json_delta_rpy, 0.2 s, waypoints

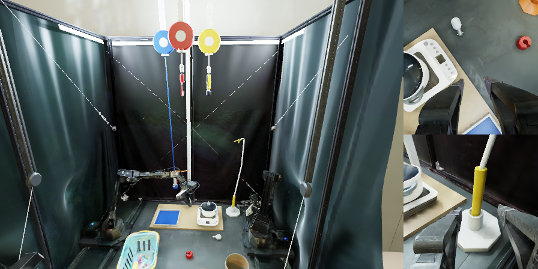R 272 -383 114, 69 72 -8, 73 -69 4, 47. L 104 -36 218, -27 -50 -82, -86 51 -3, 26. Camera -999 -168 1026, 96 6 -28, 6 -100 1

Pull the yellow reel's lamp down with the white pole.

{"right": {"position": {"x": -4.0, "y": 2.9, "z": -2.7}, "rotation": {"roll": 1.0, "pitch": 1.4, "yaw": 0.0}, "grip": 0.80}, "left": {"position": {"x": 0.1, "y": 0.0, "z": -0.2}, "grip": 0.44}}
